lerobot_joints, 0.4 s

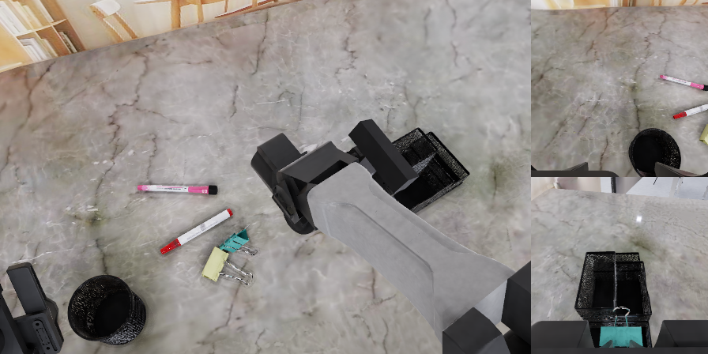R joints 19 109 83 -66 59 95, 370 -228 102, 25 -82 -52, -96 -27 -3, 16. L joints 8 66 64 -43 6 6, 300 251 198, 71 -1 -70, 0 -100 0, 74. Camera 147 1 742, 42 -12 -90, -27 -96 0
{"right_j1.pos": 18.5, "right_j2.pos": 109.4, "right_j3.pos": 82.7, "right_j4.pos": -65.6, "right_j5.pos": 58.8, "right_j6.pos": 94.7, "right_grip.pos": 22, "left_j1.pos": 8.5, "left_j2.pos": 66.3, "left_j3.pos": 64.0, "left_j4.pos": -42.9, "left_j5.pos": 6.3, "left_j6.pos": 5.6, "left_grip.pos": 100}

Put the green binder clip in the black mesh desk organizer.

{"right_j1.pos": 18.7, "right_j2.pos": 110.8, "right_j3.pos": 83.2, "right_j4.pos": -66.4, "right_j5.pos": 59.4, "right_j6.pos": 95.1, "right_grip.pos": 0, "left_j1.pos": 8.5, "left_j2.pos": 66.3, "left_j3.pos": 64.0, "left_j4.pos": -42.9, "left_j5.pos": 6.3, "left_j6.pos": 5.6, "left_grip.pos": 100}
